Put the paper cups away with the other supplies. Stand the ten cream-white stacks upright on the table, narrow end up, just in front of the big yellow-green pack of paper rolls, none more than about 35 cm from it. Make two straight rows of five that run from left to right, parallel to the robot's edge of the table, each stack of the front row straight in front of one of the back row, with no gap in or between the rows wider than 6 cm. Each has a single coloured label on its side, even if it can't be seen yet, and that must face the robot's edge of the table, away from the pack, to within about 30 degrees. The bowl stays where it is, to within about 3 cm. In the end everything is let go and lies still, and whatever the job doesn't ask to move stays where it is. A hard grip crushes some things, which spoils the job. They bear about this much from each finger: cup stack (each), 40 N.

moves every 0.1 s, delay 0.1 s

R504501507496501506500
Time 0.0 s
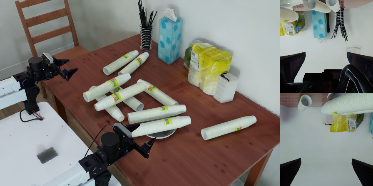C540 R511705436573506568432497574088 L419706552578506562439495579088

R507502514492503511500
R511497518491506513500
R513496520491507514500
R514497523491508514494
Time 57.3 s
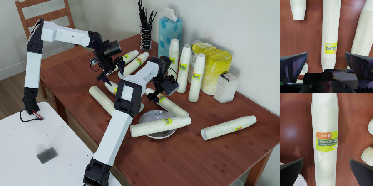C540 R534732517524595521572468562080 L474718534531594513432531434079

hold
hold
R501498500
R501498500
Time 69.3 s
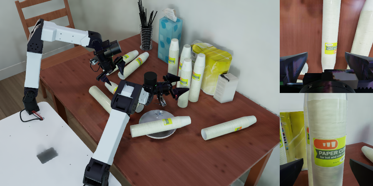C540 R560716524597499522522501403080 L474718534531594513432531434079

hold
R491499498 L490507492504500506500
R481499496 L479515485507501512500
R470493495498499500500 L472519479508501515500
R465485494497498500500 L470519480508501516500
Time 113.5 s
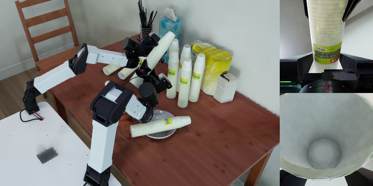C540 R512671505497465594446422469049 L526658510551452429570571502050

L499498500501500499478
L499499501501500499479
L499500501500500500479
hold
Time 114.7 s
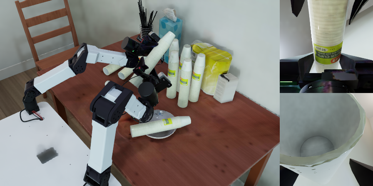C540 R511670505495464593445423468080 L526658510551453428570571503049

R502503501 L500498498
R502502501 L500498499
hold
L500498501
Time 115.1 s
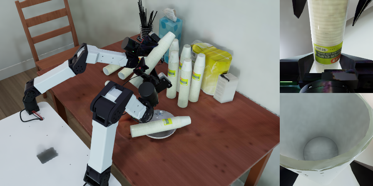C540 R512671505496465594446422468080 L526658510551453428570571503049

hold
hold
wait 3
R501503490
R502506480
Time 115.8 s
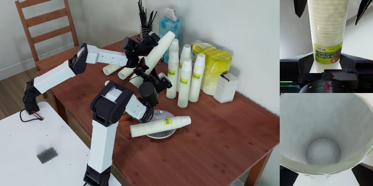C540 R512672504497465594446422469080 L526658510551452429570571502049

R501507470500499500500
R500507465500499499500
R498505472500499499500
R501509475493501501500 L500507511504493499490
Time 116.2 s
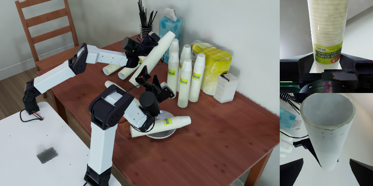C540 R514676492499467594446421471080 L526658510551452429570571502049

R505514473486504503500 L501514522508486498490
R506518480482505504500 L500516528511482496490
R504520489481504504500 L499515531512481496490
R500521493480503504500 L500515530513481496490
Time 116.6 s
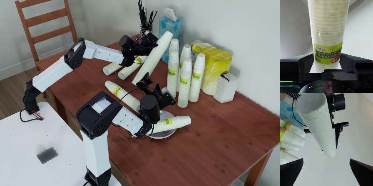C540 R517681484507488599448415493080 L526665521566460437567569527049

R497521493480503504500 L500514527514482497490
R495520491480504504500 L501514527514483497490
R495520489480505504500 L502515528514483498490
R494520488479505503500 L503515528514483498490
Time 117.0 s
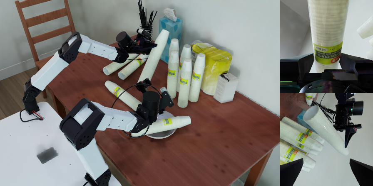C540 R515687480512514598453414518080 L527670533579468447559562551049

R494519487479505503500 L503514527514482498490
R495518486479506503500 L503514526514482497490
R496516486479507503500 L504514525514482497490
R497515486479508502500 L503514524513482497490
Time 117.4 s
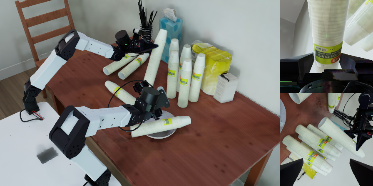C540 R513693476518537591458419541080 L528675542588474460547553571049

R498514485479508502500 L502513523512482497490
R498513484480508502500 L502511522512482496490
R498513484480507502500 L501511522512482496490
R496513483480507503500 L500511522512482497490
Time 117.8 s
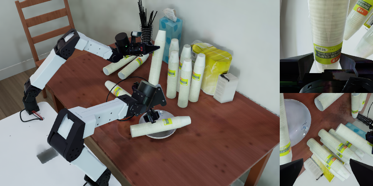C540 R512697471524560576465432564080 L529681551595476479529542586049

R496513482479507503500 L499510522512482497490
R495513481479507503500 L499509521512482497490
R495513481480507503500 L498509521512482497490
R495512481480507503500 L498511520511481498490
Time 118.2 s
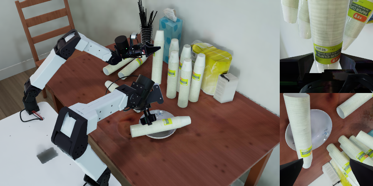C540 R511703465527579555473451583080 L529685561597476500507529595049

R496511481480507503500 L498513519510481498490
R498506487487505502500 L498512518510482499490
R500502493495503501500 L497512518510482499490
R501499498 L497510519509481500490
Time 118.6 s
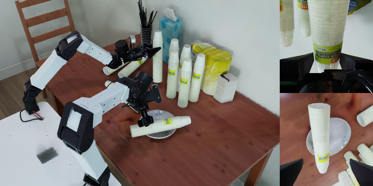C540 R510706460526588539478466591080 L528690569594475522482519597049

R501498499 L498510519509481500490
R501498499 L501507518509482501490
R501498499 L503505519508482501490
L510502520507481502490
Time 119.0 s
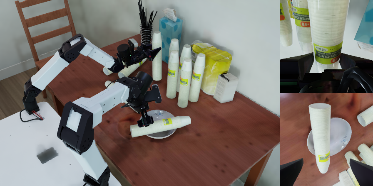C540 R510706460527588539478466591080 L528693578586474543458509590049

L515503519506481503490
L511504510504489503490
L511508506503493503490
L513507506503494502490
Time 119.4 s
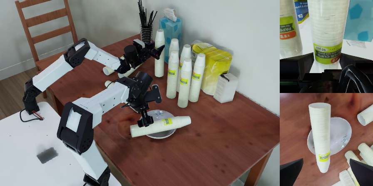C540 R510705460527588539479466591080 L533694584577474558441504581049

L513509504502494502490
L511509501502496502490
L506508499
L503508498
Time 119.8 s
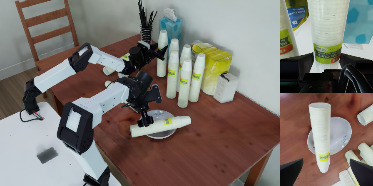C540 R510705460527588539479466591080 L536698586573476564435501576049

L502508497
L502507497
L501506497
L501505497
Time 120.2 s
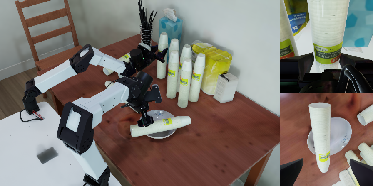C540 R510705460527588539479466591080 L536700587573475564435501576049

L502505497
L502504497
L502504497
L502504497
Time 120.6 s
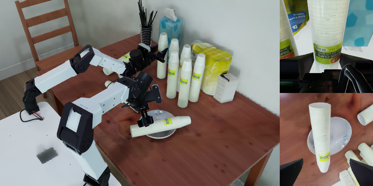C540 R510705460527588539479466591080 L536700587573474564434501576049

L502504497
L502505497
L502504497
L502504497
L502504498
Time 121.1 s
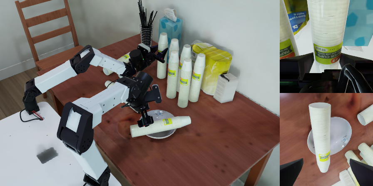C540 R510705460527588539479466591080 L536700586573473563435501576049

L501503499
L501503499
L501503499
L501503499
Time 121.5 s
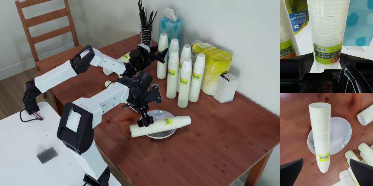C540 R510705460527588539479466591080 L536700586574473562436500576049

L501503499
L500502500
L500503500
L501503499
L501502500
L500502500
L501502500
hold
L500501500499500501521
L500501500499500501521
L500500500500500500515
L498490501502499497500
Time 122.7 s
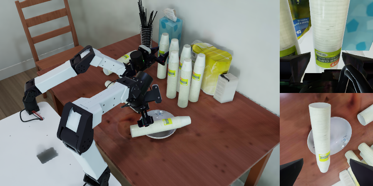C540 R510705460527588539479466591080 L537704585575477562436500577068

L497489502502499497500
L498492502
L498494502
L498495501
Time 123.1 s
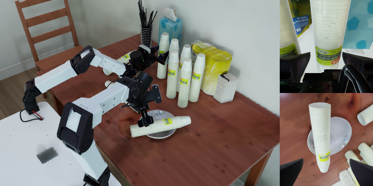C540 R510705460527588539479466591080 L537702586574475562436501577068

L499497501
L499498501
hold
hold
hold
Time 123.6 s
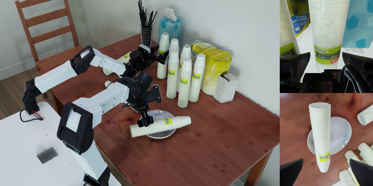C540 R510705460527588539479466591080 L537702586574475562436501577068

hold
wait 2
R508506506494499503500 L494502494
R517513511488498507500 L487502488
R521519512484496510500 L478500482499500500500
